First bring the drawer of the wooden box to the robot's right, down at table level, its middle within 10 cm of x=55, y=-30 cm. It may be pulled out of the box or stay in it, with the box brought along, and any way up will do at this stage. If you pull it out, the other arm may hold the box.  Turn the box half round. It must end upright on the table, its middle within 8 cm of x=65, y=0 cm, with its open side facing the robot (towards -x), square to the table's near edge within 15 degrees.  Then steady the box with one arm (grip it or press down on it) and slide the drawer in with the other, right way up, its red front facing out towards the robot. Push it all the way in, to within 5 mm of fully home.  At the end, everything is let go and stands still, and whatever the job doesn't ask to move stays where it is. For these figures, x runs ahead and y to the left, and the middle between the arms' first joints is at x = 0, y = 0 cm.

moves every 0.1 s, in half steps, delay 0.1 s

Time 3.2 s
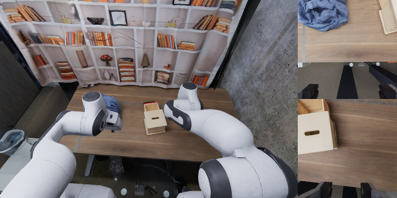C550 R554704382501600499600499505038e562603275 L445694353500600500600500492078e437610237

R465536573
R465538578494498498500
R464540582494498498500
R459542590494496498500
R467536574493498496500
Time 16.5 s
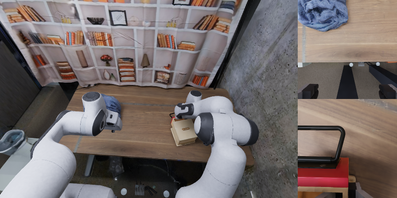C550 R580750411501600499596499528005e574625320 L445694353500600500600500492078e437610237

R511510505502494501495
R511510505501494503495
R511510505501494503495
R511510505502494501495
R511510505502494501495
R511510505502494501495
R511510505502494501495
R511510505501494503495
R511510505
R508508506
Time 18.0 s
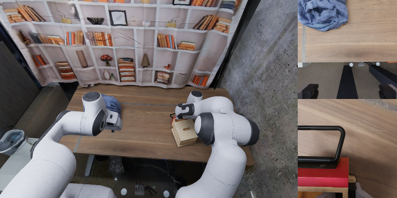C550 R581750411500600500595500531005e575625320 L445694353500600500600500492078e437610237

R500508507
R500508507
R500508507
R500506507
R500506507
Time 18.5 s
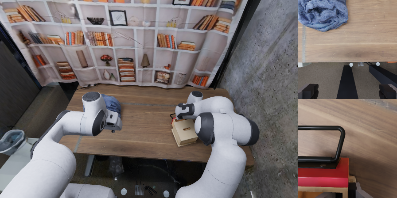C550 R581750411500600500595500531005e575625320 L445694353500600500600500492078e437610237

R500504507
R500504507
R500504507
R498504506
R498502506
R498502506
R498502506
R498502506
R485494504500488500495 L501502510501502498460
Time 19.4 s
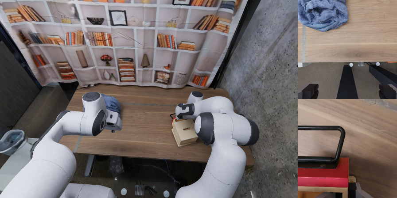C550 R581751411500600500595500531005e575625320 L445694353500600500600500492078e437610238

R473486501500476500495 L502504518501504498460
R455486496500462500495 L504506537501510496460
R440488489501454498495 L505510554500514493461
R430488475499448497495 L508518578499520490483
R426488463499446497495 L513524595498524489500
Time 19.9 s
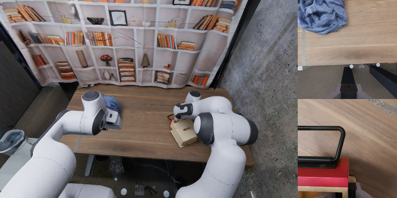C550 R575751411498600500586502551005e574625320 L445693357501600503599499487000e437609242

R428488449501444496495 L517528608497526486500
R431484441502442497495 L521532613496526485500
R436484430502442494495 L519532614496526485500
R440484424502442494495 L519530614496526485500
R448484419502442494495 L518528613497526486500
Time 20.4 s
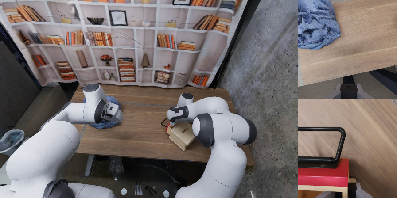C550 R561751405498600500562502578006e571623318 L447697373508600502596492471000e436604260

R455484419501442496495 L518528613499526487500
R463484419501442496495 L518528613500526486500
R471484421501442496495 L518528613500526486500
R478484425502442494495 L518530613500526486500
R483484426502442494495 L518530613499526487500
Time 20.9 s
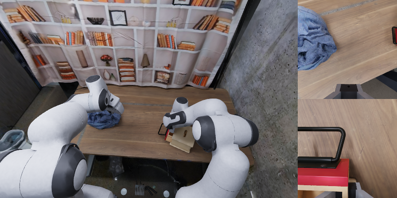C550 R553751396498600499534502594006e570619314 L448699389515599501590487458000e438603278

R488484429503442495495 L521530613499526487500
R493484432503442495495 L522532611499526487500
R495484439503442495495 L523532609499526487500
R498484446503442495495 L524532608500526486500
R499484456502442494495 L525532606500526486500
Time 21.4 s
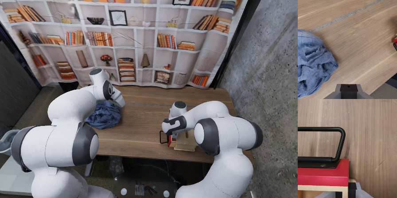C550 R550751388497600499498501600005e570617311 L451703407522598500581482444000e440607296

R497484464503442495495 L527534607498526484500
R493484478503442495495 L529536604497526486500
R489484488503440495495 L535538603500526486500
R483484500503440495495 L541542600500526486500
R476486510503440495495 L549544596501526484500
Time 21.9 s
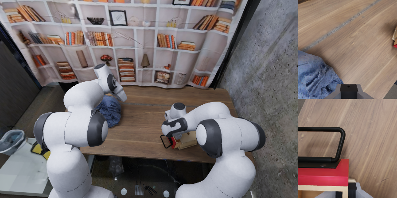C550 R547750385497600499459500591005e571616310 L457709424528596496568477431000e443616314

R466488525502442494495 L556546588500526483500
R457490539502442494495 L560548583500526483500
R444494551501442496496 L564550577500526483500
R432498558501442496496 L566550573501526484500
R422498558501444496495 L562546566501524484500
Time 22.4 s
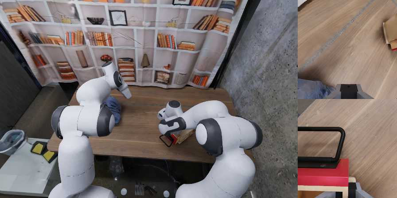C550 R540749390498600500432499573005e571618312 L466716435533594492556474422000e445625327

R413498557501444496495 L557542558500522486500
R428498546501458496495 L542532545501516488500
R424498541501458496495 L532524538501512488500
R422498537501456496496 L528520533501512488500
R431498531501462496495 L524516528501510488500
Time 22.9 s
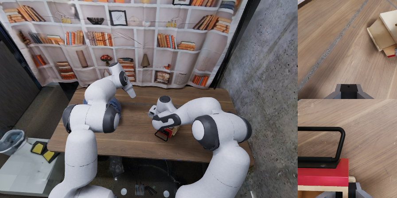C550 R525749399498600500412498547005e569624320 L475722443536593489545472415000e447635335

R422498530501460496495 L522514524501508488500
R416498528502456494495 L520514523499508490500
R427496523502462494495 L517512521499506490500
R427496519503462495495 L512510518498504492500
R435494514503464495495 L510508514500504493500
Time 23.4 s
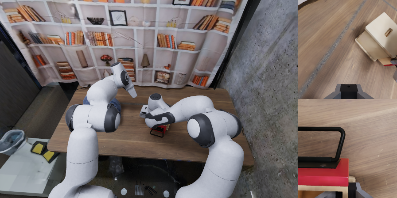C550 R511750402498600499403498525005e566628324 L478724445537592488542471414000e447638338

R443494513503464495495 L507508512500502493500
R454494510503470495496 L506506509500502493500
R460494509503474495495 L506506509500502493500
R466496508503478495495 L506506509500502493500
R469496506503480495495 L506506509500502493500
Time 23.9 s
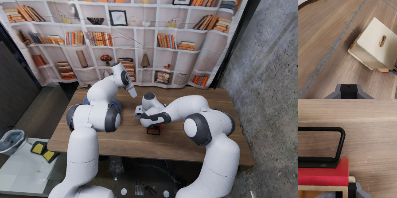C550 R503750403498600499400498509005e564631327 L478724445537592487541471414000e447639338

R472496505502482497495 L506506509500502493500
R472496505502482497495 L506506509500502493500
R477496506501486496495 L504506508499502494500
R482500505503490495495 L503504507
R485506504503492495495 L502502504
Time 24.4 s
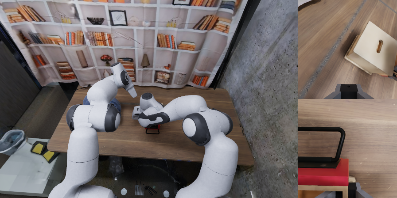C550 R501750403498600499400498501005e563632328 L478725446540591487540470413000e447640339

R488506504503494495495 L503500502
R489504505502496497495
R489504505
R489504505
R489504505
R489504505
R489504505
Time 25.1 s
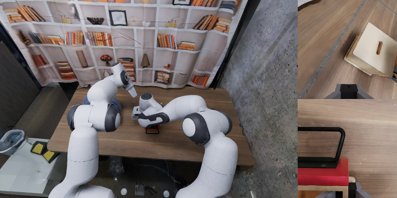C550 R500751403499600499400499500005e563633329 L478725446540591487540470413000e447640339

R491502503
R492502502
R496500499
R497500498
R498500496
